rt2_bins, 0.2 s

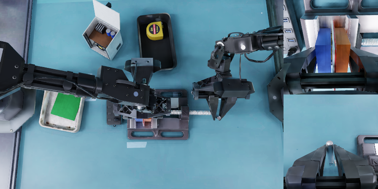R -57 -193 84, -78 0 -62, 0 100 1, 10. L -42 21 69, 0 0 -100, -2 -100 0, 46. Camera -152 4 806, 22 3 -98, 0 -100 -3

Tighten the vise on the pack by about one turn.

0 129 128 129 128 130 127 255 128 128 128 128 128 128 249
